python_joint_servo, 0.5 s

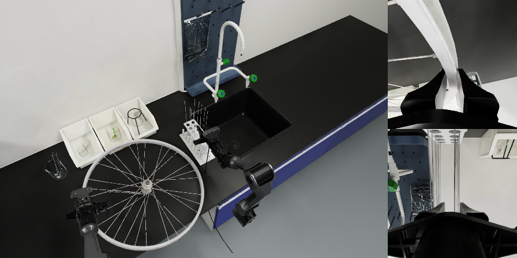R joints -4 86 -31 0 -50 -1, 412 -340 222, 100 -8 4, 8 100 -1, 28. L joints -5 87 -58 15 35 -6, 377 304 133, 61 7 -79, 13 97 19, 14. Camera -236 142 1235, 51 -34 -79, -56 -83 0
right.servo_j([-0.067, 1.508, -0.544, -0.006, -0.868, -0.014])
right.gripper.move(0.028)
left.servo_j([-0.091, 1.522, -1.010, 0.265, 0.619, -0.107])
left.gripper.move(0.014)

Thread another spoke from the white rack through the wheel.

right.servo_j([-0.067, 1.531, -0.554, -0.010, -0.870, -0.010])
right.gripper.move(0.027)
left.gripper.move(0.009)
